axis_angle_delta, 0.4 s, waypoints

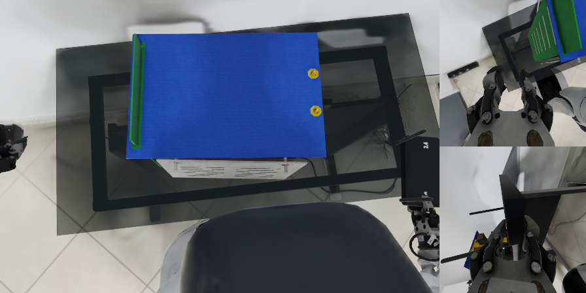R 172 -585 12, 97 -16 -20, -20 3 -98, 30. L 369 398 431, 59 -22 -78, -36 -93 -1, 29. Camera 185 28 1056, 20 -2 -98, -11 -99 0

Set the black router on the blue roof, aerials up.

right position: -0.3 0.0 0.7; rotation: -0.14 -0.99 -0.01 8.3; gripper: 0.0
left position: 0.0 0.0 0.0; gripper: 3.0
